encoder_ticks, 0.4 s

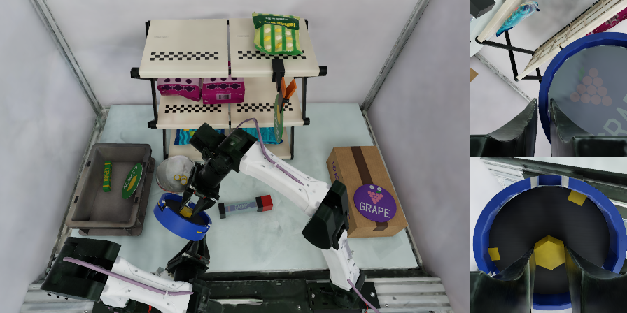R joints 52 120 123 -72 -32 70, 185 129 226, -23 57 -79, -27 -81 -51, 30. L joints -103 86 39 -75 -72 101, 133 102 161, 96 -4 -27, 22 72 66, 11. Camera -129 18 925, 56 -2 -83, -2 -100 1
2643,3418,3451,1228,1689,2850,30,881,3024,2497,1197,1227,3196,11

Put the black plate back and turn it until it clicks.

2643,3416,3451,1226,1689,2846,50,881,3030,2498,1196,1230,3182,0
